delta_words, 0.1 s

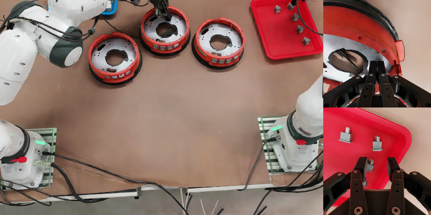R 625 1011 890, 6 99 -11, 88 0 48, 38. L 27 1038 821, 39 92 -8, 26 -3 96, 0. Camera 1085, 0 94 34, 100 0 0

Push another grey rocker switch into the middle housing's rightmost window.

R right 0 tipaway 0 close 1 L left 7 down 28 near 10 tipnear 1 cw 1 tipleft 1 close 1
